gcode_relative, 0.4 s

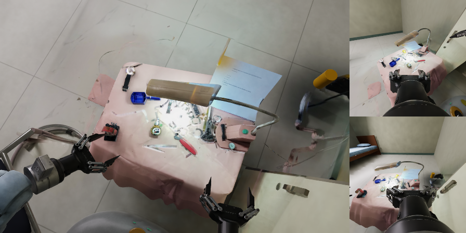R 427 -200 234, 82 14 -55, 15 -99 -2, 104. L 399 166 158, 67 -42 -61, -54 -84 -2, 81. Camera 357 -67 949, 25 10 -96, 38 -93 0

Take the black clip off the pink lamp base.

T2 G91 G1 X23.5 Y-38.0 Z-11.3 A0.0 B0.5 C-3.7 S80.1
